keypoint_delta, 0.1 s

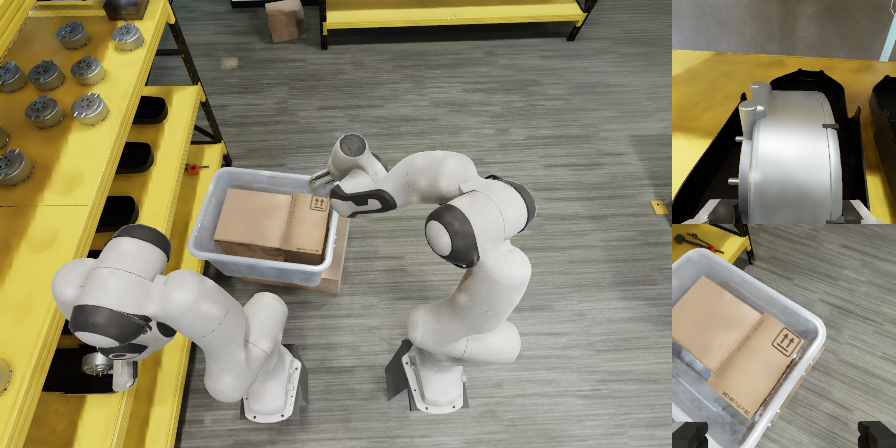R -6 1020 734, -16 94 30, 88 0 47, 76. L -666 1178 197, -76 61 -21, -25 3 97, 44. Camera 1261, -1 87 49, 100 1 0

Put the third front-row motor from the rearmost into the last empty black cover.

R500500500496500498504500502 L486518492511498455490502541
